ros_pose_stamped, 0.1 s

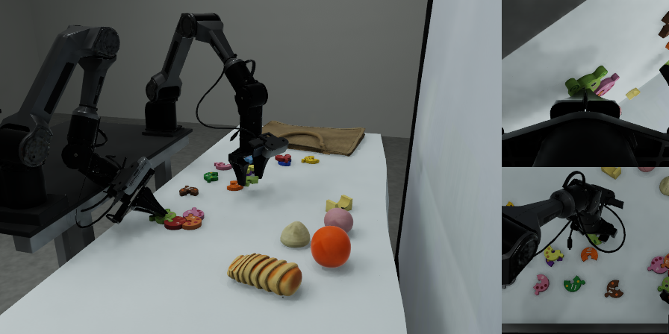R 185 -121 23, 76 22 -62, 21 81 55, 0. L 339 95 43, -1 1 -100, 43 90 0, 60. Camera 627 -930 459, -25 91 -34, 96 27 0
right_pose: {position: {x: 0.1847, y: -0.1212, z: 0.0231}, orientation: {x: 0.219, y: 0.872, z: 0.222, w: 0.377}}
right_gripper: {position: 0.0000}
left_pose: {position: {x: 0.3390, y: 0.0949, z: 0.0431}, orientation: {x: -0.223, y: -0.975, z: -0.002, w: 0.008}}
left_gripper: {position: 0.0600}

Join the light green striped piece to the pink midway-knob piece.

right_pose: {position: {x: 0.1829, y: -0.1218, z: 0.0194}, orientation: {x: 0.222, y: 0.878, z: 0.213, w: 0.368}}
left_pose: {position: {x: 0.2924, y: 0.0295, z: 0.0468}, orientation: {x: -0.393, y: -0.920, z: -0.004, w: 0.004}}
left_gripper: {position: 0.0193}
